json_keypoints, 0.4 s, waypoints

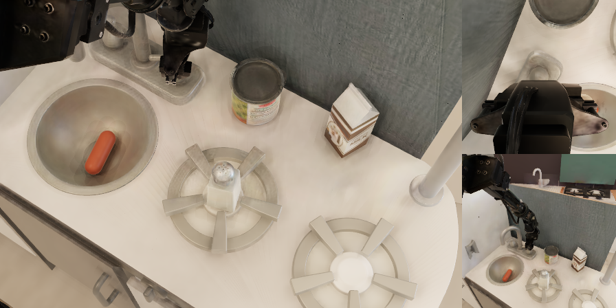R 390 75 70, 8 14 -99, -89 -44 -13, 40. Camera 46 -211 724, 37 22 -90, 52 -86 0
{"arm": {"points": [380.3, 58.0, 188.7, 416.5, 87.7, 74.3, 363.3, 61.7, 66.3]}}

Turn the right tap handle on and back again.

{"arm": {"points": [378.6, 57.5, 176.6, 415.5, 87.9, 62.5, 362.9, 60.7, 53.9]}}
